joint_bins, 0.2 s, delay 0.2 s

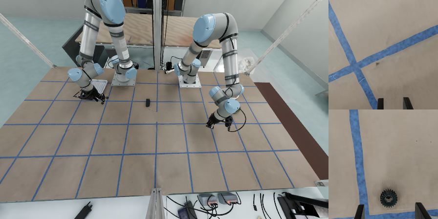R joints 46 -92 140 -138 -89 -40, 340 -518 46, -1 1 -100, -8 -100 0, 56. L joints -71 -113 -107 -50 90 -48, 581 431 58, 0 1 -100, 92 -40 0, 24. Camera 866 9 805, -50 7 -86, 3 100 6

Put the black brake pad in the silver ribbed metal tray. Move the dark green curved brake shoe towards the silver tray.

128 128 128 128 128 128 162 150 128 129 127 128 126 70
